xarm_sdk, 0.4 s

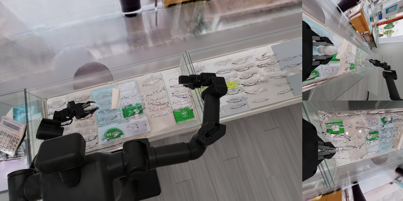R 354 -615 85, 27 28 -92, 95 -21 21, 6. L 357 -21 81, 21 -84 -50, -97 -24 -1, 31. Camera 42 -313 1155, 24 -5 -97, -25 -97 -1
right.set_servo_cartesian([354.5, -614.8, 85.3, 167.0, -19.1, 81.7])
right.set_gripper_position(46)
left.set_servo_cartesian([356.8, -21.2, 81.5, -179.4, -59.9, -76.4])
left.set_gripper_position(245)

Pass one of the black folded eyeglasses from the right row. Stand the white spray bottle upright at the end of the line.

right.set_servo_cartesian([356.4, -614.4, 94.7, 165.9, -19.5, 81.8])
right.set_gripper_position(0)
left.set_servo_cartesian([356.7, -20.6, 81.8, -179.6, -59.9, -76.3])
left.set_gripper_position(159)
